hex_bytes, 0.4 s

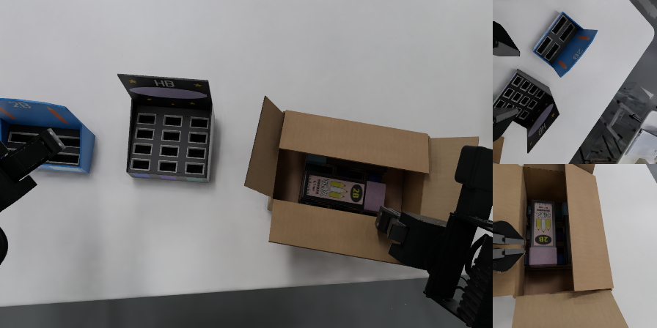R 198 666 84, -23 88 41, 93 32 -16, 4. L -244 539 140, 9 83 55, 83 -37 42, 60. Camera 803, 0 97 24, 100 0 0

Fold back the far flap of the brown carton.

9557A298C7D19757D4F6B8008008008008008006F6
